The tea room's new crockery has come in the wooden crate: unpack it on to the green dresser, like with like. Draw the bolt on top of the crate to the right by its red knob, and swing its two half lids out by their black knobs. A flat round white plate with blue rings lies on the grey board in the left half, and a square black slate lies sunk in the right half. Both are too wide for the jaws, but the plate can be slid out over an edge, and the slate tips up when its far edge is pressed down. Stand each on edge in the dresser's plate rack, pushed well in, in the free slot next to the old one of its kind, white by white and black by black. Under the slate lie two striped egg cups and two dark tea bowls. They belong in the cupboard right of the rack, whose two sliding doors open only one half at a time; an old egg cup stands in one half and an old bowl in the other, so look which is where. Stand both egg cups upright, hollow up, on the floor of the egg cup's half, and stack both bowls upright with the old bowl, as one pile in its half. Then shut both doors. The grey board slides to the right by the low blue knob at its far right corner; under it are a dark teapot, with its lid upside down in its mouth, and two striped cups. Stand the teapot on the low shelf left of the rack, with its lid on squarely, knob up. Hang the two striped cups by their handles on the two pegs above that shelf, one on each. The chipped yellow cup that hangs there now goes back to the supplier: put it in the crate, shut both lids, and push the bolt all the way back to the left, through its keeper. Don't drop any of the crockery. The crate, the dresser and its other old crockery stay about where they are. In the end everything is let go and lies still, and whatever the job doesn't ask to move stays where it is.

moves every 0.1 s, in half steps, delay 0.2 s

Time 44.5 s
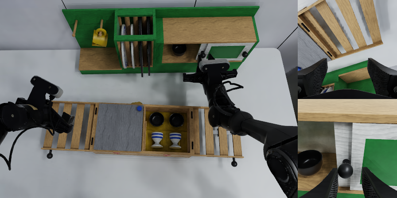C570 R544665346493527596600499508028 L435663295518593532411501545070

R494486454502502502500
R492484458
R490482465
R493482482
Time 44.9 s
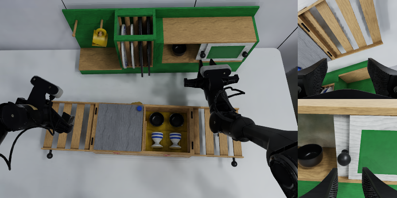C570 R544665340493529596600499507028 L435663295518593532411501545070

R498484492
R502484500
R502486502
R502486502
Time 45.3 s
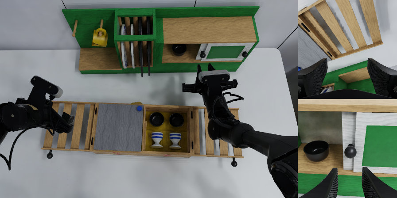C570 R543665338493528596600500507028 L435663295518593532411501545070

R502488502
R500492500
R500496500
hold
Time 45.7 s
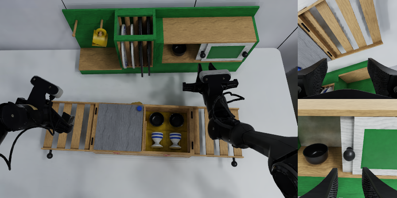C570 R544663338494527596600501506028 L435663295518593532411501545070

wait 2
R500500510
R499500522
R498500538
R494504550
R498512548
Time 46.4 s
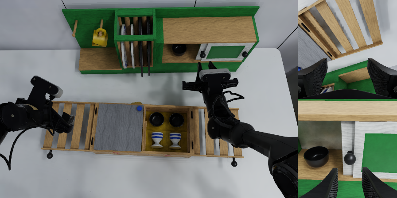C570 R543662340494525597600501506028 L435663295518593532411501545070

R498514542
R499514526
R499512514
R486512507
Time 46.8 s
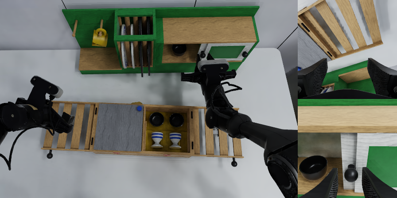C570 R542662346494525597600501506028 L435663295518593532411501545070

R474510507
R448510506
R424512503
R404512500
